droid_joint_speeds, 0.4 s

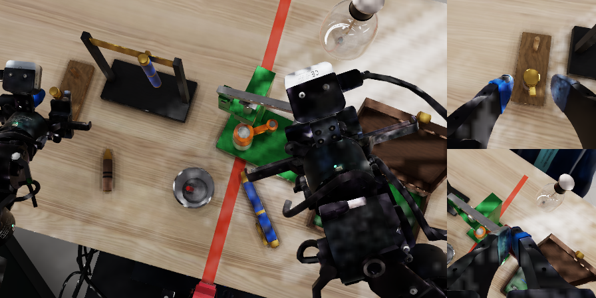R joints 49 47 -53 131 40 -30 -75, 320 -70 311, 72 25 -65, 50 -84 23, 0. L joints 8 -25 -9 79 -26 -3 27, 311 314 70, 72 12 -68, 17 -99 0, 37. Camera 135 -21 818, 21 6 -98, 27 -96 0

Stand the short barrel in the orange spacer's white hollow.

[0.00, 0.00, 0.00, 0.00, 0.00, 0.00, 0.00, 1.00, 0.04, 0.18, 0.03, -0.59, 0.21, -0.19, -1.36, 0.59]
